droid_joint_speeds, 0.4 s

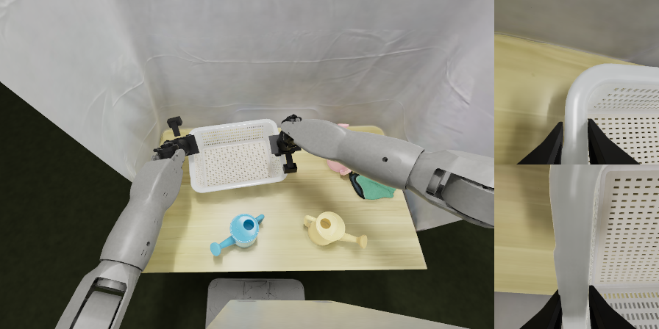R joints -53 -28 88 72 66 36 47, 612 -66 128, 21 3 -98, -16 99 0, 22. L joints 6 21 -14 -78 47 34 -17, 644 276 125, 67 -7 -74, 15 -96 22, 21. Torso joints -100. Base. Head 0 64. Camera 164 64 926, 44 -1 -90, 1 -100 1

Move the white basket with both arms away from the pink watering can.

[0.03, 0.13, 0.05, -0.09, -0.09, -0.15, 0.07, 1.00, 0.10, 0.16, -0.12, 0.20, 0.04, -0.07, 0.22, 1.00, 0.000, 0.000, 0.000, 0.005, 0.00, 0.00]
